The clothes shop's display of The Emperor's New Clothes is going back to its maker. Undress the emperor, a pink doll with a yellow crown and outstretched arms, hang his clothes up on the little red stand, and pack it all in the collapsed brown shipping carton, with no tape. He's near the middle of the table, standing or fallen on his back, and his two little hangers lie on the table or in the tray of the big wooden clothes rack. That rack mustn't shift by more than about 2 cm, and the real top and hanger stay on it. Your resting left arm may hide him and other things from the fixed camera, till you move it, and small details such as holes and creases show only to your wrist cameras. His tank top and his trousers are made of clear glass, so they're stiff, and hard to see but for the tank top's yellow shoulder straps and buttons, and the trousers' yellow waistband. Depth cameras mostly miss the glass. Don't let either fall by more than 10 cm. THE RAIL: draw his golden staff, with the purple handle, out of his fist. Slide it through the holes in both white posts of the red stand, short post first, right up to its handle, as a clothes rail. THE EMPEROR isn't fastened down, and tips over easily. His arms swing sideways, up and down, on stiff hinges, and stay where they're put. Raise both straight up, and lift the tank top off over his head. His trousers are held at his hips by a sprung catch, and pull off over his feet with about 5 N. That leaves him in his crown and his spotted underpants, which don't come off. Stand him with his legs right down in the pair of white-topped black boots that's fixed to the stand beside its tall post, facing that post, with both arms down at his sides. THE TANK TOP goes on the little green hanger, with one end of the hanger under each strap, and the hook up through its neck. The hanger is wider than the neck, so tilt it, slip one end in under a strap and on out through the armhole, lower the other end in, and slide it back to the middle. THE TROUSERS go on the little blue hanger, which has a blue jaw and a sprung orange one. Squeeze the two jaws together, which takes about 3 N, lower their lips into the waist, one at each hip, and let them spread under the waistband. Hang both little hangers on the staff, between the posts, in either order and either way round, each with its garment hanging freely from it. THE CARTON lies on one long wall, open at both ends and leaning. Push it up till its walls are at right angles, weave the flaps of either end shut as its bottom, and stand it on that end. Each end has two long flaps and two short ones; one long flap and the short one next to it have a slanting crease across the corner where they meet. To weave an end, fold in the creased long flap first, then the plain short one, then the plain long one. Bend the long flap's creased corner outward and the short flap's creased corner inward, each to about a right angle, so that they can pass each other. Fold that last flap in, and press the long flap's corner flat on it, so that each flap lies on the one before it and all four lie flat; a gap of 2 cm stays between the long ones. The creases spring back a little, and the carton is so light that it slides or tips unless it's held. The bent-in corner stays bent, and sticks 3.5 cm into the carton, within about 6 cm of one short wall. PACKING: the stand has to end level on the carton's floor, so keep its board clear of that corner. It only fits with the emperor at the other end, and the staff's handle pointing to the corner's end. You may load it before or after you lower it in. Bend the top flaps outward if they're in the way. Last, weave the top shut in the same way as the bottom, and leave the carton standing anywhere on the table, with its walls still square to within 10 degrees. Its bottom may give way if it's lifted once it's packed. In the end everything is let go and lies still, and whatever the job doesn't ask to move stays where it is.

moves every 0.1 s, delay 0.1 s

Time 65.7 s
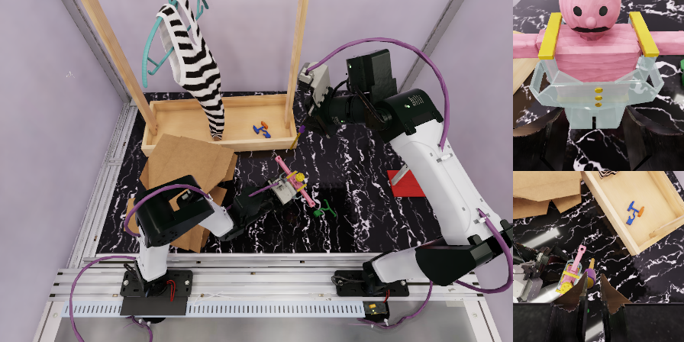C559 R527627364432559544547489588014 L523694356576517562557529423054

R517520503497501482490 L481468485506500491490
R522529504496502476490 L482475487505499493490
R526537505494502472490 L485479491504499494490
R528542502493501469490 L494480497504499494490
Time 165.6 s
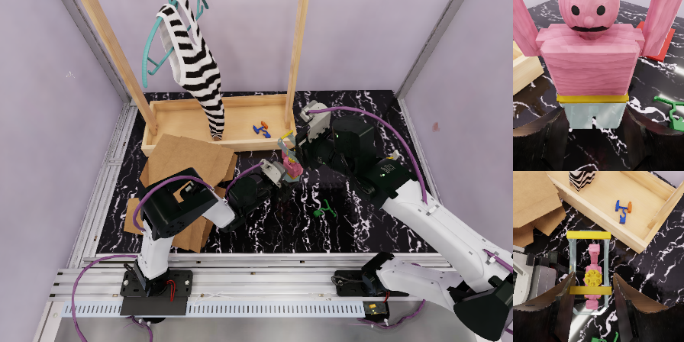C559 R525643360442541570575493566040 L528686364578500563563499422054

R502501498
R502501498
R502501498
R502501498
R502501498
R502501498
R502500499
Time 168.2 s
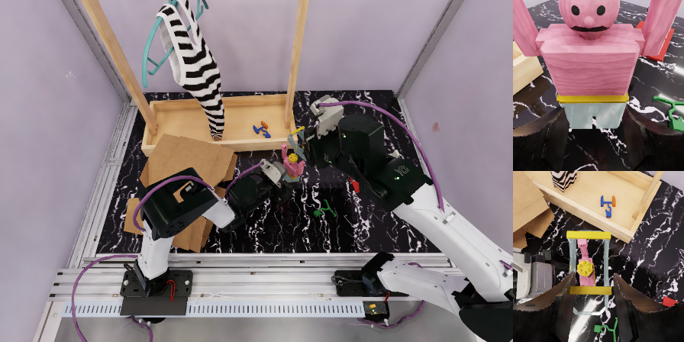C559 R531636358454541578585495553040 L528686363578500563563499422054

R547509488493531501500
R547515489494532501500
R547519488494532501500
R547525487495532501500
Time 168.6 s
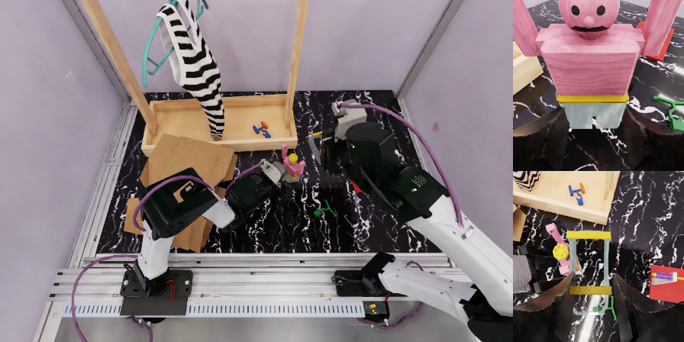C559 R542636354472544585595498532040 L528686363578500563563499422054

R549533486494532500500
R549543486493532499500
R547547486493531499500
R537540489495524498500
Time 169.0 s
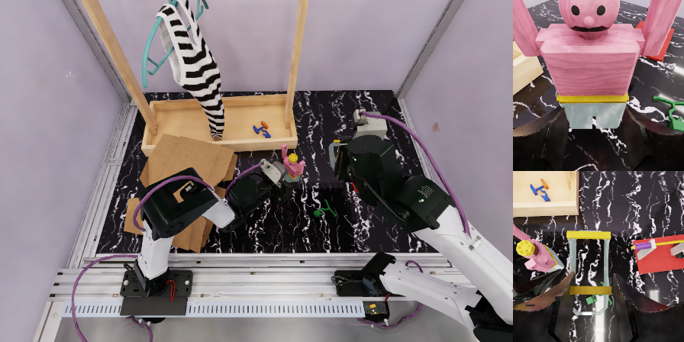C559 R555642350498547588600502502040 L528686363578500563563499422054

R535540489496523498500
R535541489496523499500
R534541489496522498500
R536544489496522498500
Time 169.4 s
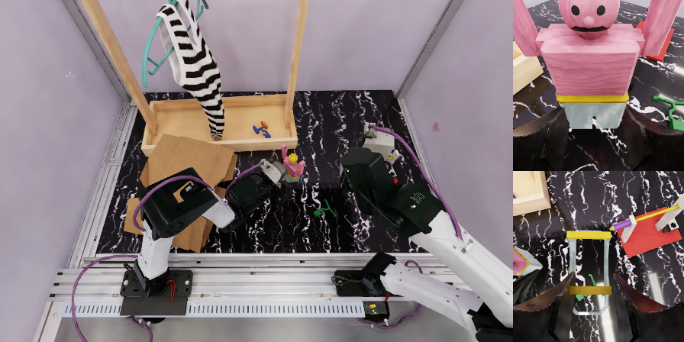C559 R562651348514550585598503483040 L528686363578500563563499422054

R537545489496523498500
R539547488496524498500
R538548488497523497500
R536549487497522497500
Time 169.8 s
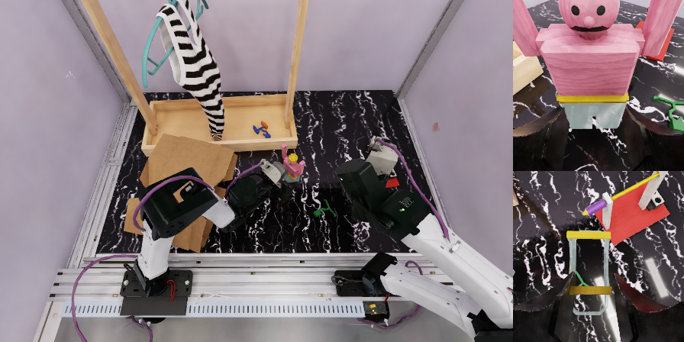C559 R569661346526553581594503467040 L528686363578500563563499422054

R536550487497521497500
R529537491499517498500
R526536493500516498500
R525537494501516498500
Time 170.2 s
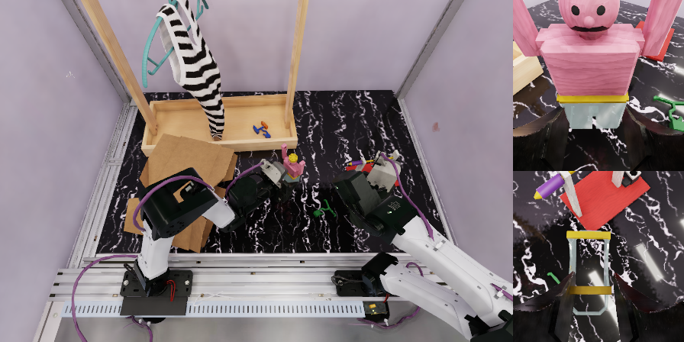C559 R577675342539557572588501452040 L528686363578500563563499422054

R527546492500517498500
R524538492499514497500
R521535494500512497500
R518530496501510497500
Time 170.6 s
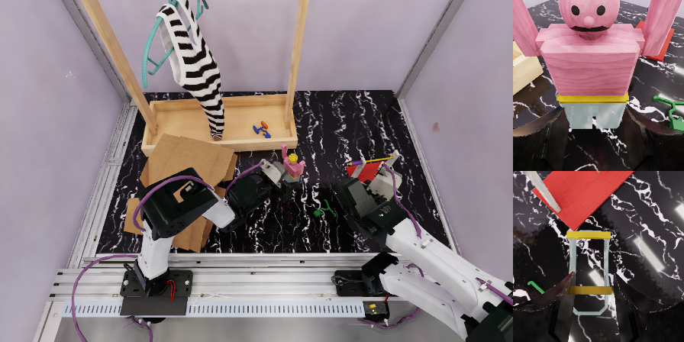C559 R582686341547558566581501441040 L528686363578500563563499422054

R519531495501510497500
R518529494500509496500
R515520495500508496500
R514517495501506496500
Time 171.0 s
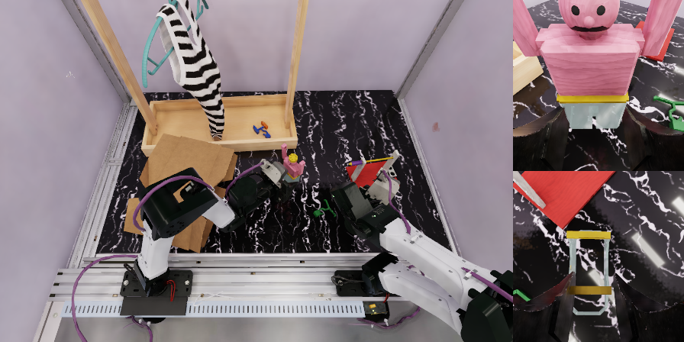C559 R584694340550559563577502437040 L528686363578500563563499422054

R513516495501505496500
R514517493500505495500
R514517493499505495500
R514517493499505495500
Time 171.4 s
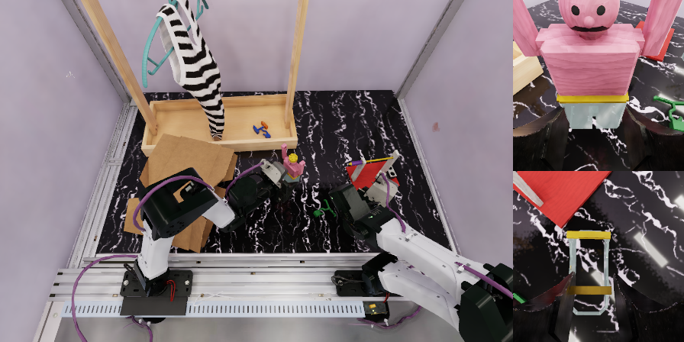C559 R584697341551559563577503436040 L528686363578500563563499422054

R514514492499504495500
R515514492499504495500
R514513492499504495500
R515512491498504494500
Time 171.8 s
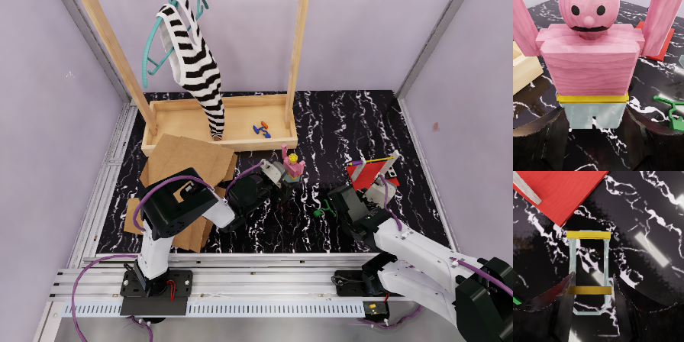C559 R584699341551558564576504435040 L528686363578500563563499422054

R514511490498504494500
R514509491498504494500
R515508490498504494500
R515508490498503494500
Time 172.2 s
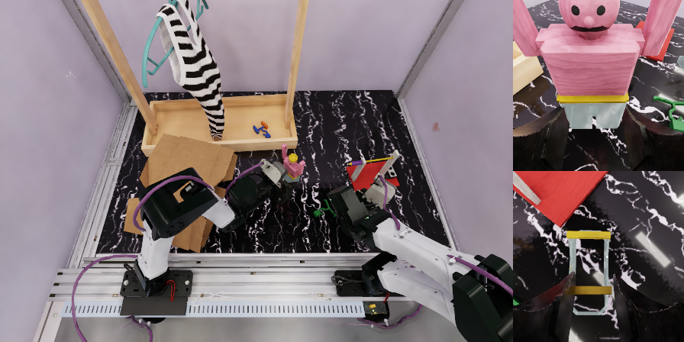C559 R584700342551558563576505435040 L528686363578500563563499422054

R515508490498503494500
R515508489498503494500
R515507490498503494500
R515507490497503494500
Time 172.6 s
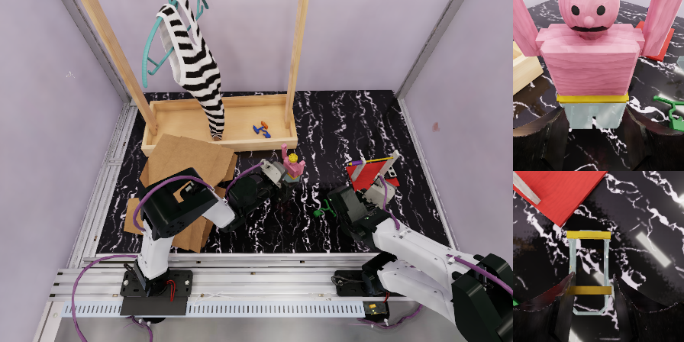C559 R584700342551558564576505435040 L528686363578500563563499422054

R515507490497503494500
R515507490497503494500
R514507490497503494500
R514507489497503494500
R513506490497503494500
R512505491498502494500
R512506491498502495500
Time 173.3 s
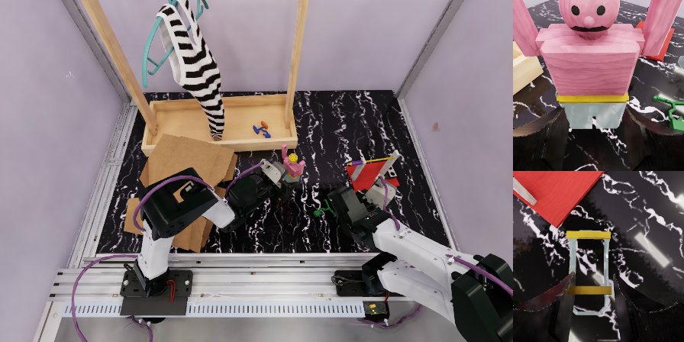C559 R584701341552558563575504434040 L528686363578500563563499422054

R511506491497502495500
R510505492498502495500
R510504493498502495500
R510504493498502495500
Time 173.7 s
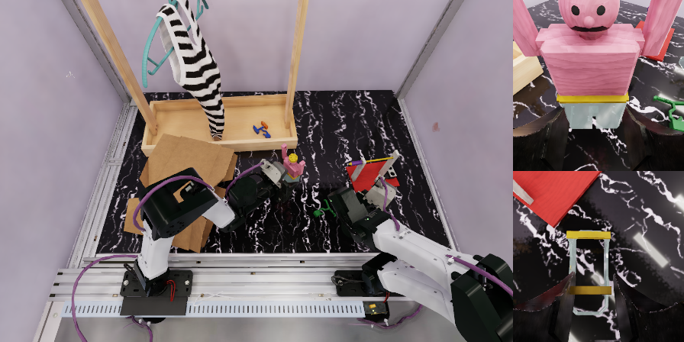C559 R585701341552558563575503434040 L528686363578500563563499422054

R509504493498502496500
R509504493498502496500
R509504493498502496500
R509504493498502496500
R509504493498502496500
R509504493498502496500
R508504494498502496500
R506503496498501497500
R504502496
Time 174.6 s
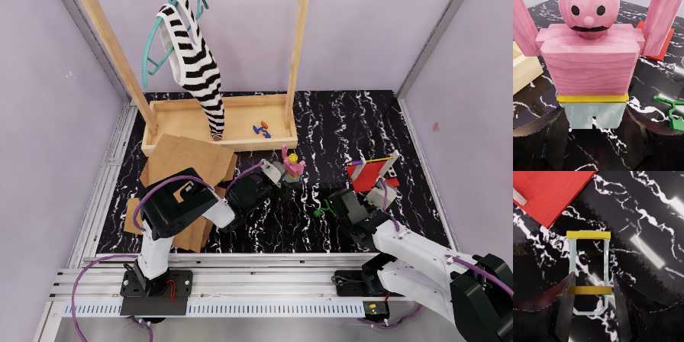C559 R586702340554557562575501433040 L528686363578500563563499422054

R503502497
R503502497
R503502497
R503502496
R504502496
R504502496
R504502496
R503501497
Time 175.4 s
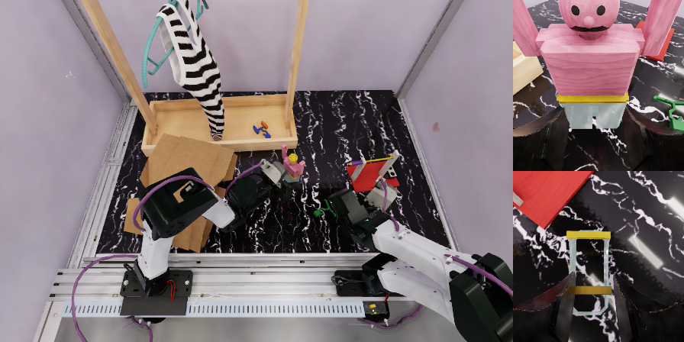C559 R587702340555556562574501433040 L528686363578500563563499422054

R503501497
R502501497
R502501497
R502501497
R502501497
R502501497
R502501498
R502501498
hold
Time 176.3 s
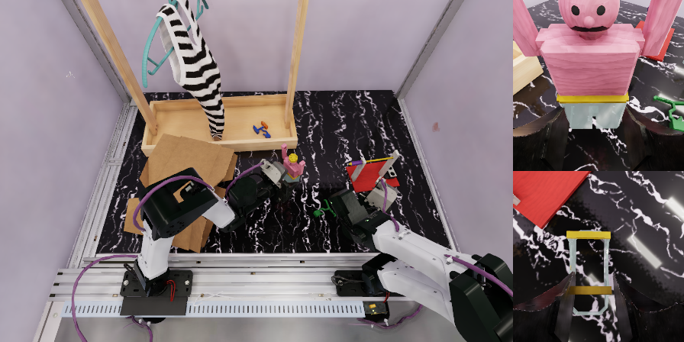C559 R587702339555557561574500433040 L528686363578500563563499422054

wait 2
R501502499
R501502499499500499519 L501500498502500502490
R501502499499500499519 L501500497504500503490
R496496496499500500516 L504500495509500507490
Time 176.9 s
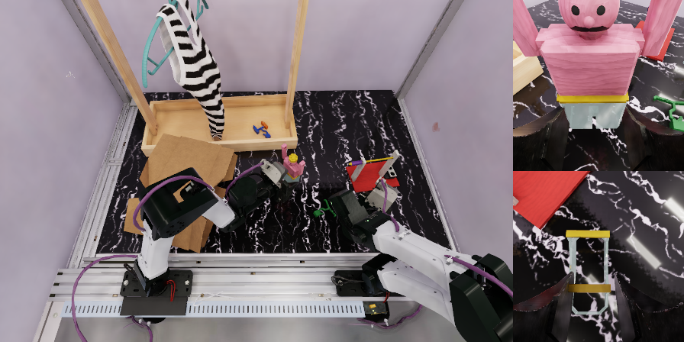C559 R588702339556556561574500433050 L528687363578500563563500422054

R492491492 L505499493513500510490
R485481486 L507498491517500513490
R478470484 L506498492520499515490
R477460486502502504496 L504498495519497514490
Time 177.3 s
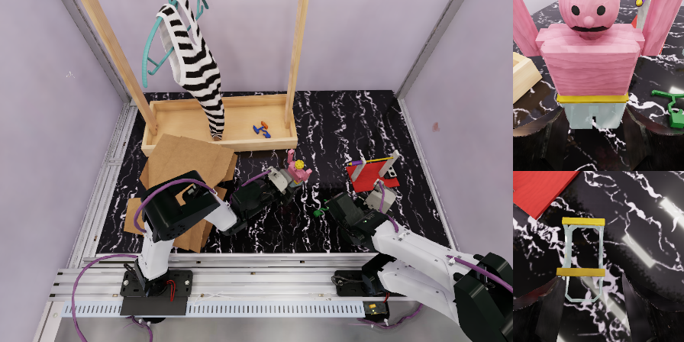C559 R585701336555557561575497434058 L531687360580501560560514421054

R482458486500504506500 L503497497519497513490
R491465487498505505500 L501498501515496511490
R491465491496504507490 L501497502512497508490
R488464495495502510495 L501496503510497506490
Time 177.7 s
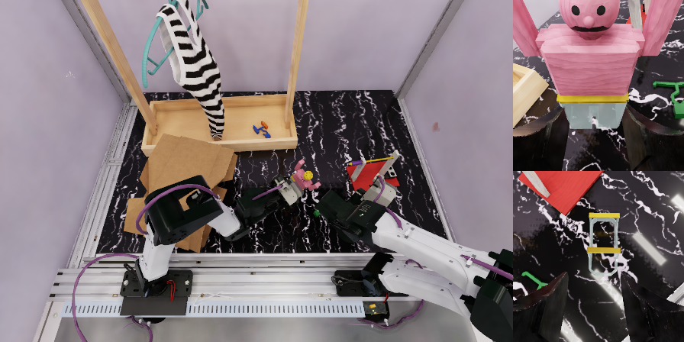C559 R579688334553558562575503434053 L533687357580501560556533424054

R482459498494500513493 L502495503509497505490
R477458500493499517490 L502495503508497504490
R476461500491498518495 L502495502506498503490
R476466499490497517491 L502494503505498502490
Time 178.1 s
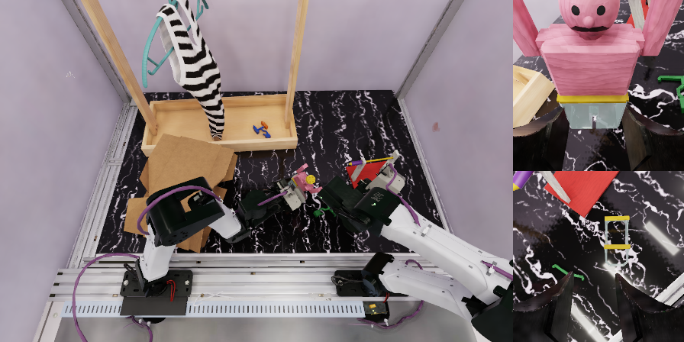C559 R574677336547562562573511433043 L533687357580502561555541427054

R473468500489495518490 L502494504504498500490
R470469500489494519495 L502494504503498499490
R471474500490494518490 L502494504
R467473501490494520490 L502492504502498498490
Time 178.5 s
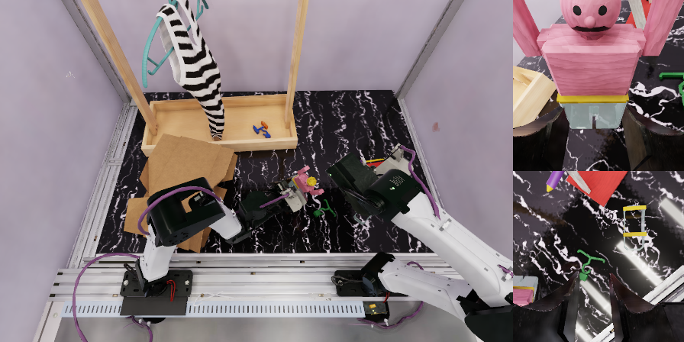C559 R568663338535572559570521432031 L533688357579502561553545428054

R464473502489493522495 L502491504502498498490
R469479501491494519490 L502491504502498498490
R466480502491493521490 L503491503501498498490
R463482501491492523495 L503491503501498498490
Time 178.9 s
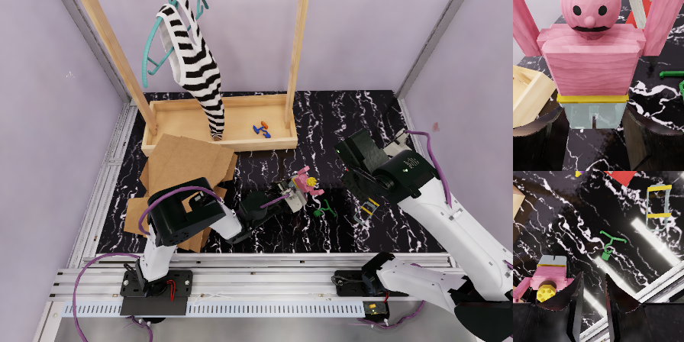C559 R562656341522580556567529432019 L532688357579503561553546429054

R458480505491493527493 L503491503501499498490
R456481507493493528495 L503490503502499497490
R461485504494493524495 L503490504502499497490
R462488504496493522495 L503489503502499497490
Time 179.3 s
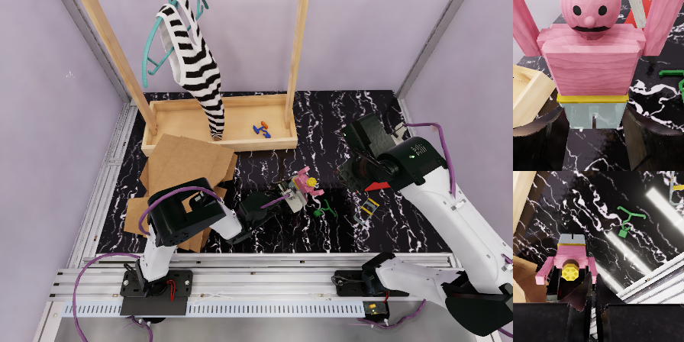C559 R555652342507586550563535430007 L532688356579503561553546429054

R464488507498494521495 L503490503502499497490
R466489509499494521500 L503489503502499497490
R470489509500496518500 L503489504502499497490
R472491509500496517500 L503489504502499497490
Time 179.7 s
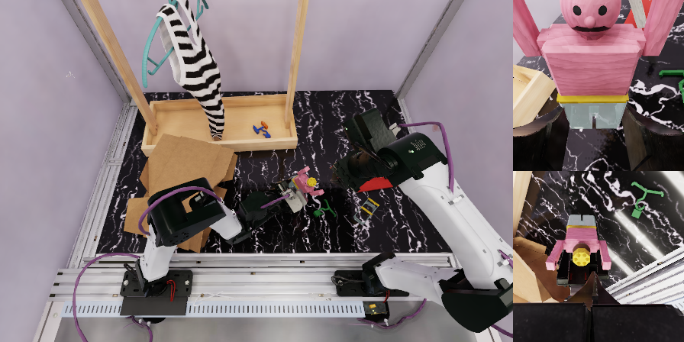C559 R549652342493589545559541430000 L532688356579503561553546429054

R473493508500496515500 L503490504502499497490
R474495508500496515500 L503489503502499497490
R476497507499497514500 L503489503502499497490
R478498506499497513500 L503489503502499497490
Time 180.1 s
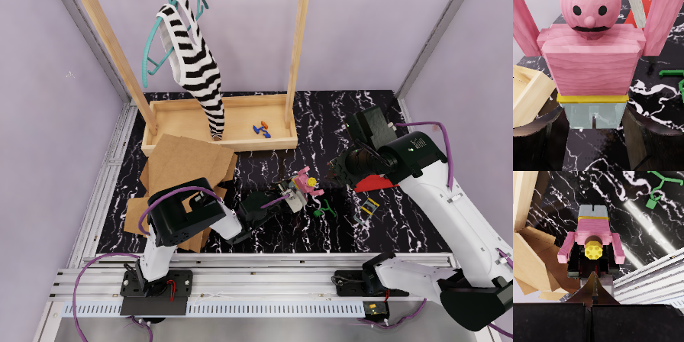C559 R545651343485588545557545431000 L532688356579503561553546429054

R479497506499498513500 L503489503502499497490
R481497506499498511500 L503489503502499497490
R483496505500498510500 L503490503502499497490
R485496505500498508500 L503490504501499497490
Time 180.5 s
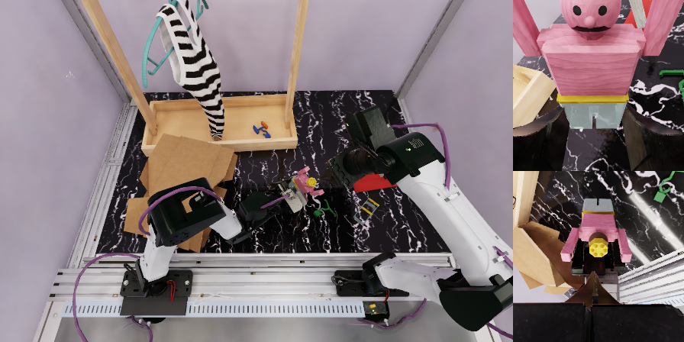C559 R543652344480588544555547431000 L532688357579503561553546429054

R486496504500498508500 L503490503501499497490
R487495504500498507500 L503490503501499497490
R487495504500498507500 L503490503501499497490
R487496504500498507500 L503490503501499497490
R487495504500498507500 L503490503501499497490
R487495504500498507500 L504490502501500497490
R487496504500498507500 L504490502501500497490
